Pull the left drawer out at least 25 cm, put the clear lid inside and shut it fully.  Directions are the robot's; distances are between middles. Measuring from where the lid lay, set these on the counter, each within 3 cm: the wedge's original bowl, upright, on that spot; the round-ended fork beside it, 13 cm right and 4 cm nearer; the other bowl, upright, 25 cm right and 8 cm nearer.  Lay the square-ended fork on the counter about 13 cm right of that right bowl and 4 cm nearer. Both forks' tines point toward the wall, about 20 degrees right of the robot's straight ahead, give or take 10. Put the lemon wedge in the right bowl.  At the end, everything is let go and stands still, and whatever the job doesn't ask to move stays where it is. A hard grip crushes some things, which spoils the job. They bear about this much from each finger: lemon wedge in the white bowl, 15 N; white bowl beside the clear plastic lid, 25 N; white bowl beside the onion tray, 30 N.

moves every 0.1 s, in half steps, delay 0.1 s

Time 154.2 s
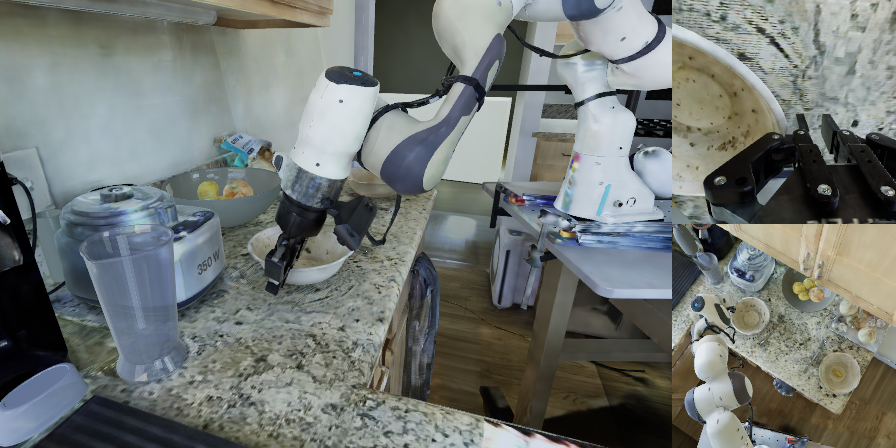C522 R475588399466594510472500404021e587472445

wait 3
R497486495
R496468491
R498430491499500496500
R503396495498502491500
R526408549489504475500
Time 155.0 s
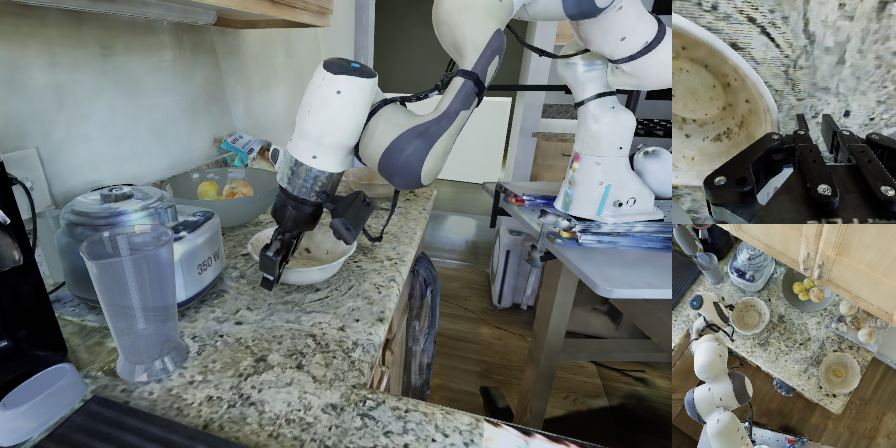C522 R473582397465593509472499404021e587470447

R548432603478504460500
R568464649471504450508
R583486673467504447508
R596492672467504455508
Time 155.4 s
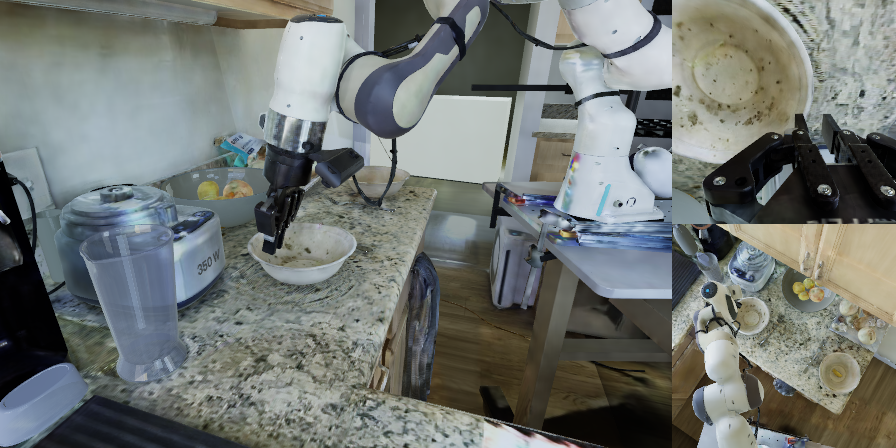C522 R475575415484599500467494406029e586462459

R603492659469502464500
R609490650472500477500
R612488647476500488500
R609486648478500497500
